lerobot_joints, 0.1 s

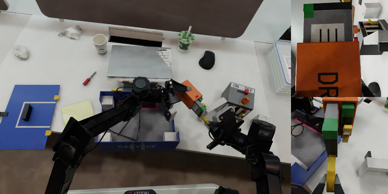R joints -15 48 42 -39 -39 -30, 258 -261 189, 70 46 -55, 54 -84 -2, 10. L joints -40 128 92 35 47 92, 378 -190 208, 4 -100 0, -1 0 -100, 68. Camera 4 8 850, 49 -5 -87, -4 -100 4
{"right_j1.pos": -14.9, "right_j2.pos": 47.6, "right_j3.pos": 41.6, "right_j4.pos": -38.6, "right_j5.pos": -39.1, "right_j6.pos": -30.4, "right_grip.pos": 11, "left_j1.pos": -40.4, "left_j2.pos": 128.1, "left_j3.pos": 91.7, "left_j4.pos": 35.2, "left_j5.pos": 46.7, "left_j6.pos": 91.6, "left_grip.pos": 77}

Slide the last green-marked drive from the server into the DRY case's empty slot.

{"right_j1.pos": -10.3, "right_j2.pos": 49.6, "right_j3.pos": 41.6, "right_j4.pos": -33.9, "right_j5.pos": -35.4, "right_j6.pos": -26.6, "right_grip.pos": 0, "left_j1.pos": -40.2, "left_j2.pos": 128.2, "left_j3.pos": 91.9, "left_j4.pos": 35.2, "left_j5.pos": 47.0, "left_j6.pos": 91.5, "left_grip.pos": 31}
